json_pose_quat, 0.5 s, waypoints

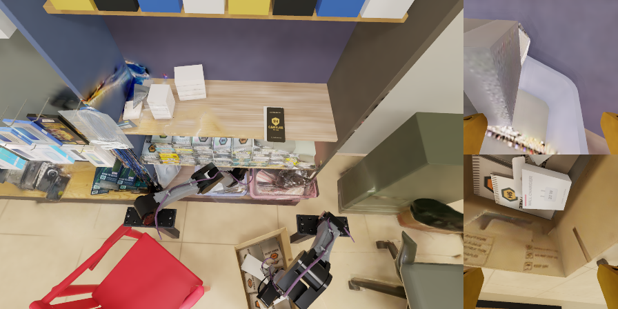R -262 -209 294, -30 -21 -93, 53 -85 2, 93. L 464 11 237, 97 13 -21, 22 -87 45, 93. Camera -187 8 1464, 46 2 -89, 5 -100 0
{"right": {"position": [-0.262, -0.209, 0.294], "rotation": [0.062, 0.944, 0.271, -0.176], "gripper": 0.093}, "left": {"position": [0.464, 0.011, 0.237], "rotation": [0.106, 0.742, 0.233, 0.619], "gripper": 0.093}}

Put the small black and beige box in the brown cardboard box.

{"right": {"rotation": [0.058, 0.944, 0.272, -0.177]}, "left": {"position": [0.468, 0.004, 0.248], "rotation": [0.123, 0.738, 0.240, 0.619]}}
